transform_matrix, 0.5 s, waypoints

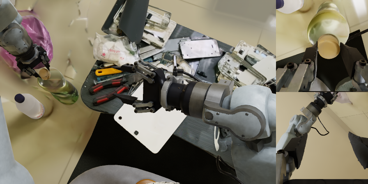R 322 154 619, 5 92 -40, -74 -24 -63, 62. L 366 447 330, -4 -8 -100, 88 -48 1, 33. Camera 125 37 1235, 29 10 -95, 31 -95 0
right matrix: 0.675 -0.736 0.050 0.322 -0.324 -0.236 0.916 0.154 -0.662 -0.635 -0.398 0.619; gripper: 0.062
left matrix: 0.474 0.880 -0.035 0.366 0.876 -0.475 -0.078 0.447 -0.085 0.006 -0.996 0.330; gripper: 0.033

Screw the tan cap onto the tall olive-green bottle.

right matrix: 0.675 -0.736 0.049 0.322 -0.324 -0.236 0.916 0.154 -0.663 -0.634 -0.398 0.618
left matrix: 0.473 0.880 -0.035 0.367 0.877 -0.475 -0.078 0.447 -0.086 0.006 -0.996 0.336; gripper: 0.012
